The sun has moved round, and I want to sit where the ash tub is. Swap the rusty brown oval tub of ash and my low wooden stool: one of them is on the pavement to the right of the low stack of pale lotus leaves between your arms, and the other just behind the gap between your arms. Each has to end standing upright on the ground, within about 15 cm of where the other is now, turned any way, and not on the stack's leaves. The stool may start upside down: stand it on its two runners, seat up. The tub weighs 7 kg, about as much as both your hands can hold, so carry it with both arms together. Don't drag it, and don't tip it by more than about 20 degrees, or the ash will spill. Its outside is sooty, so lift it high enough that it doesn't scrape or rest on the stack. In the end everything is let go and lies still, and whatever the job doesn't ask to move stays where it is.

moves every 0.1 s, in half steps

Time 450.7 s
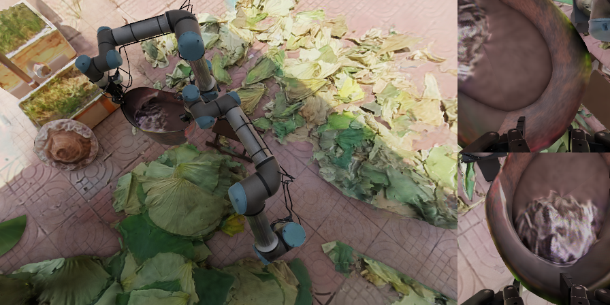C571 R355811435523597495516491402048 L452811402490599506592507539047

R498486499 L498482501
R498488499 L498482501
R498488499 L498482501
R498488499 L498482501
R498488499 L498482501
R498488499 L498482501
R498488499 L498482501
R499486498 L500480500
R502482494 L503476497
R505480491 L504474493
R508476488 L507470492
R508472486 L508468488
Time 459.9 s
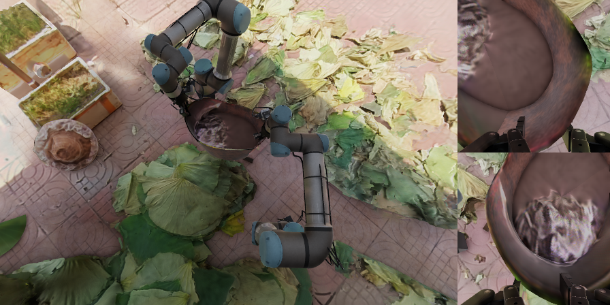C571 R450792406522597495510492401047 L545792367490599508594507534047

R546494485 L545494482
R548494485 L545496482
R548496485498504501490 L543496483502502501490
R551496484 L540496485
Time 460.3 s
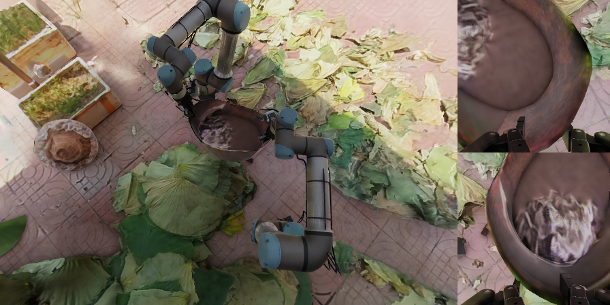C571 R456792405522597495509492401047 L551793365490599508594507534047

R551496484 L540496485
R551496484 L540496485
R551496484 L542496485504502501490
R549496483 L542496485
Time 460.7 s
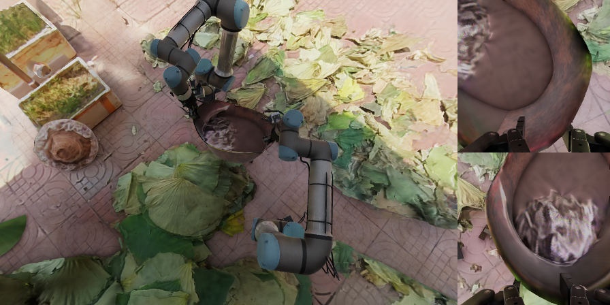C571 R462792403522597495508493401047 L556793363490599507594507533047

R549496483 L543496483
R549496483 L544496484
R547496483 L543496483
R546496485 L544496484502502501490
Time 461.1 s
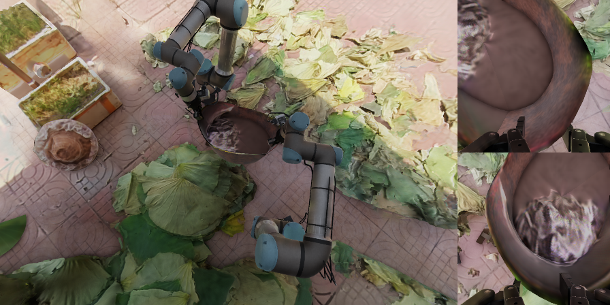C571 R467793401522597494508492401047 L562794361490599508594507533047

R546498485498502499490 L544498484
R546498485 L545498482
R546498485 L545498482
R549498483 L543498482502504501490
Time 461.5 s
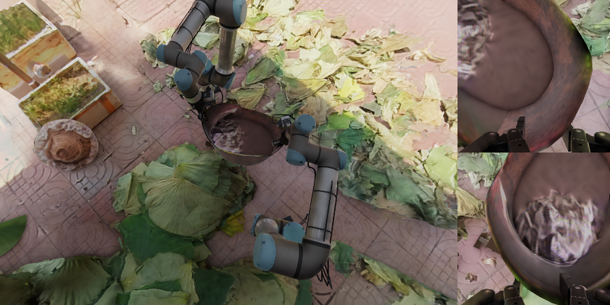C571 R473793400522597494508492401047 L567794359490599508594507532047

R549498483498504499490 L543498483
R551498482 L543500483
R551498482 L539500487
R561496478 L544500484503504497460
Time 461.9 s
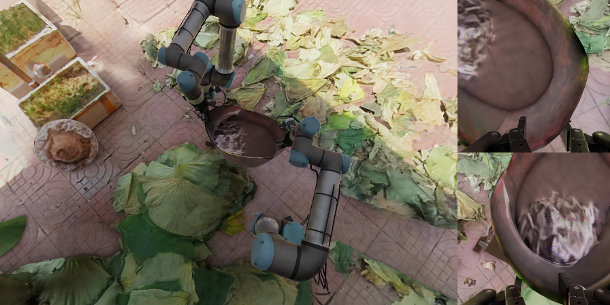C571 R476795399523597495508493401045 L570795357488599508594509532044

R571494473497506503460 L551500484503504497460
R580494470498506501460 L560498480503504497460
R573492472496506501460 L556494481504502499460
R562490473494506500490 L549496483
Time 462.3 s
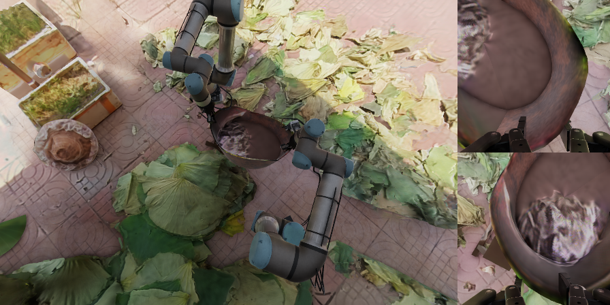C571 R483796398521598496507494400045 L577796354491599507595507530044

R556490475494504498490 L546494485
R564490473494504498490 L558494482506502502490
R573490472494506498490 L565492478506502500490
R566490474494506498490 L558494480506502500490
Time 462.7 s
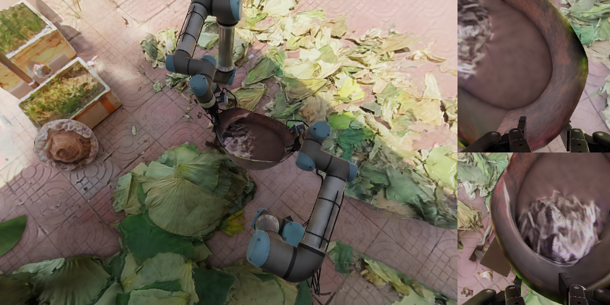C571 R489796396522598495506494400045 L583797352490599507595507530044

R556490475494504498490 L551496484
R551492476494504498490 L546498485
R549492477 L546498487
R547494476 L546500487
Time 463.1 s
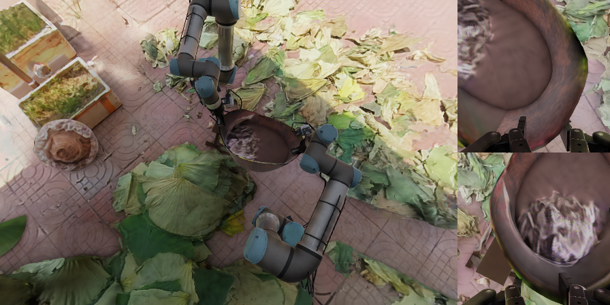C571 R495797394522597494505493400045 L589797349490599508595507530044

R546494478 L546500485502502501490
R546494478 L546500485
R544494480496504501490 L544500484
R546494480 L544502484502504499490
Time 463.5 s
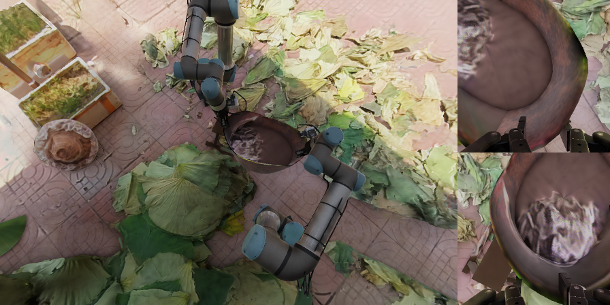C571 R501798392522597494505493400045 L594798347489599508595508529044

R546496480 L544502484
R544496480 L544502484
R544496478 L544502484
R544496478 L546502485
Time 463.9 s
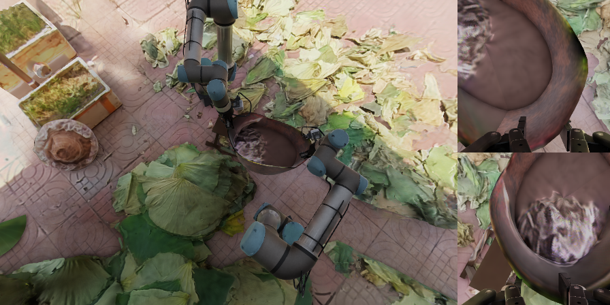C571 R506799390522597494504493400045 L599799345490599508596508529044

R546496478 L546502485
R546496478496504499490 L547502483
R546496480 L544502484502504499490
R546498478 L543504483
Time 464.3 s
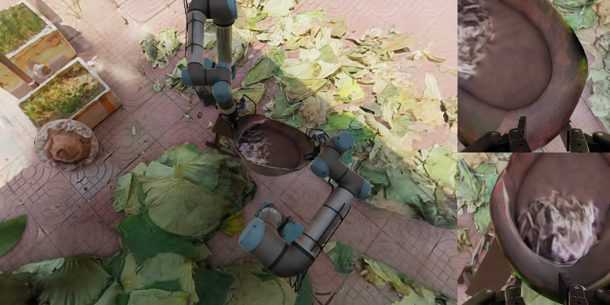C571 R512800389522597494504493400045 L605800343490599508596508528044

R546498478 L541504483
R547498476 L543506483
R547498476 L543506483
R547498476 L544506484
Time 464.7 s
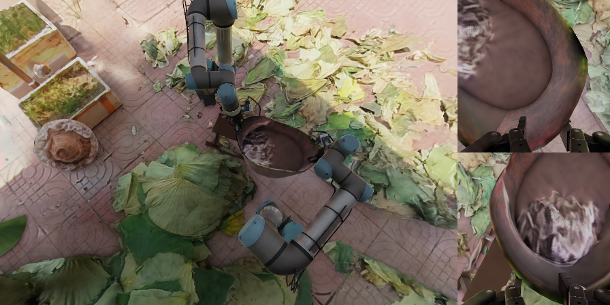C571 R517801387521597494503493400045 L610802340490599508596508527044

R547498476496504499490 L544504484
R547498476 L544504484
R544498478 L543504483502502499490
R544500478 L543506483
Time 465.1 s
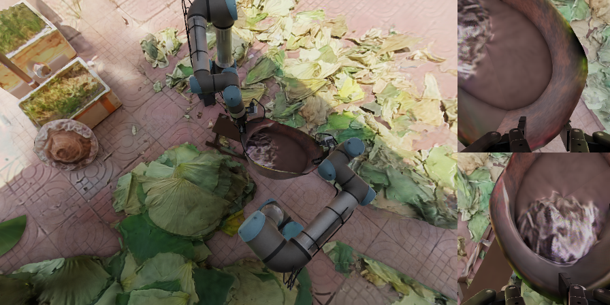C571 R523803385521597493502493400045 L615803338490599508596508527044

R542500477 L543508483
R542502477 L545510482
R542502477 L545510482502502499490
R542502477 L546510480
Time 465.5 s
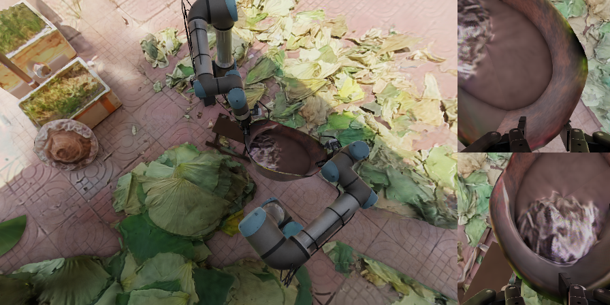C571 R528804383521597493502493400045 L620805335489599508596508527044

R545502476 L546512480
R545502474498502499490 L543512482502504499490
R545502476 L541510483
R543502475 L538512484
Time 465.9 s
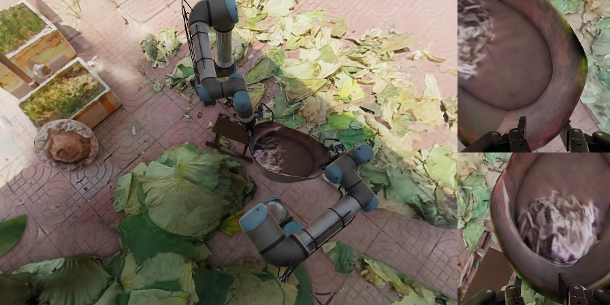C571 R533806381521597493501493400045 L625807333489599508596508526044

R540502477 L534512485
R536502477 L531512486
R532500478 L527510487
R527500479496502499490 L524510488
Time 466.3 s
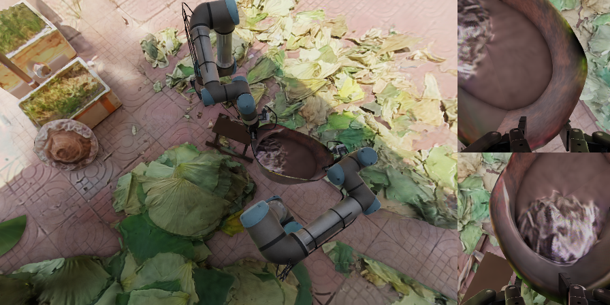C571 R537808379521598494501493400045 L628808330490599509596508525044

R525498480 L524508490
R522496482 L521506492
R520496483 L521506494
R517494484 L519504493
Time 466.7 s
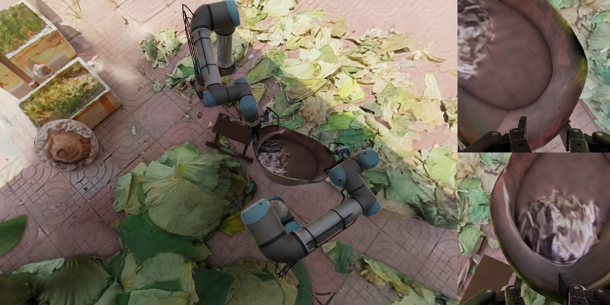C571 R540810377521598494501493400045 L631810329489599509596508525044

R515494486 L518504495
R512492487 L516504494
R512492487 L516502494
R512492489 L516502496
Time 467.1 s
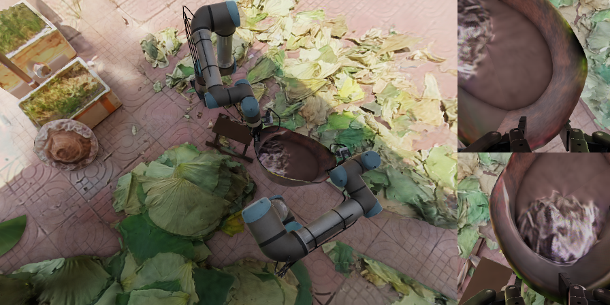C571 R541810377521598493501493400045 L632811328489599509596508525044

R512492487 L513502498
R512492489 L511500499
R512490487 L509500498
R512490487 L506500500
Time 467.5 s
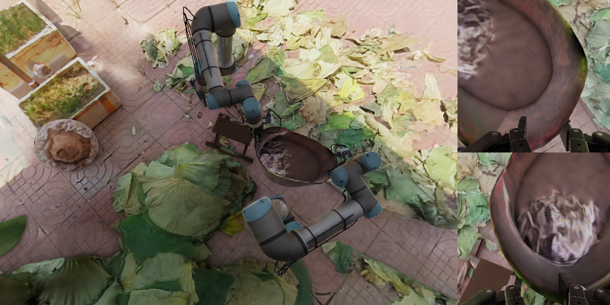C571 R542811376521598494501493400045 L633811327489599509596508525044

R512490487 L506500500
R512488489 L506500500
R510488488 L508500500
R510488488 L509500498
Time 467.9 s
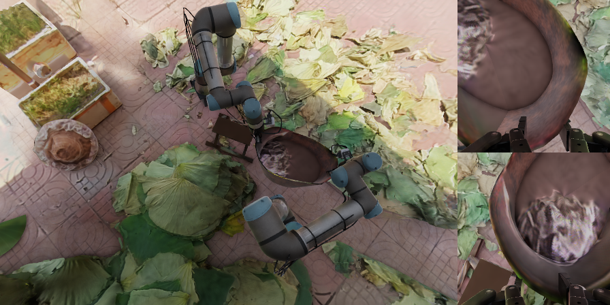C571 R543812376520598494501494400045 L634812327490599509597508525044

R510488488495502496490 L509500498
R509488490 L511500499
R509488490 L511500499
R507488492 L511498499
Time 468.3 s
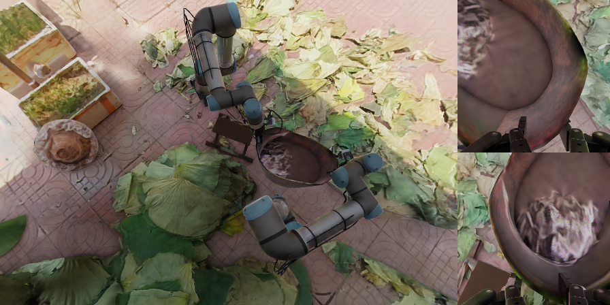C571 R544812375521598493500493400045 L635813326489599509596508525044

R506490493 L508498500
R504490493 L508496500
R504490493 L506496502
R504488493 L504496501
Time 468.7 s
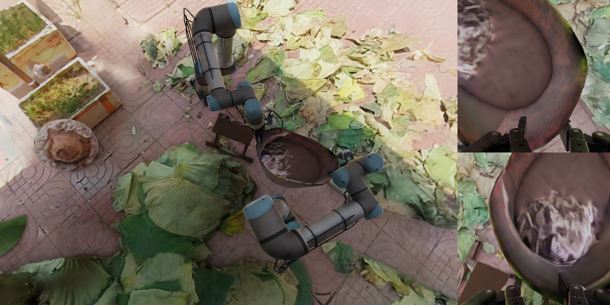C571 R544812375521597493500493400045 L635813326489599509596508525044

R504488495 L503496503
R504488493 L503496503
R504488493 L503496503
R504488493 L503496503
R504486493 L503496503
R504486495 L501496502
R504486495 L501496502
R504486495 L501496502
R504486495 L501496502
R504486495 L501494502
R502486494 L501494502
R502486494 L501494502
R504486493 L504496501
R507488492 L506498500
R509490490 L509500498
R512494489 L512502495
R515496486 L514506494
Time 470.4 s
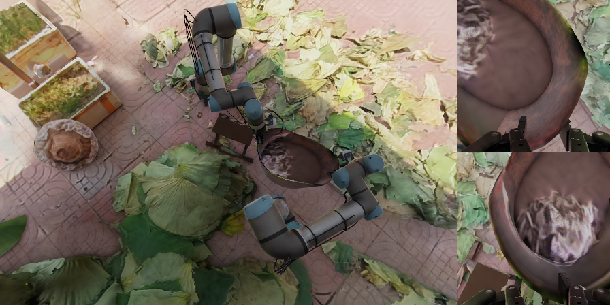C571 R545813374521597493500493400045 L636813325489599509596508525044

R515498484 L515508492
R516500482 L517510491
R518502482 L518512489
R518502482 L518512489
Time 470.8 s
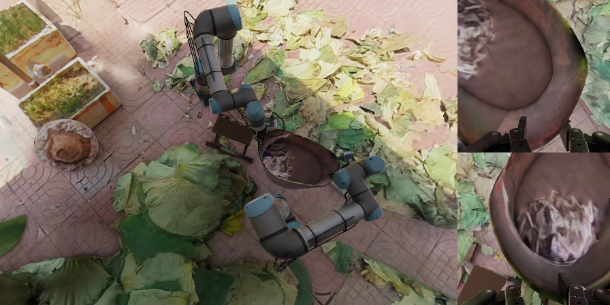C571 R547814373521597493500493400045 L638815324489599509596508525044

R518502482 L518512489501502498490
R516502482 L518514489
R516504482 L518514489
R516504482 L516514488
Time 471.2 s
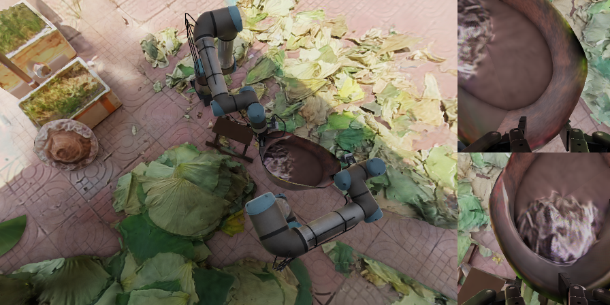C571 R549816372521597493500493400045 L640817322489599509596508525044

R516504480 L516514488
R517504478 L516514488
R517504478 L516516488
R515506477 L514516489
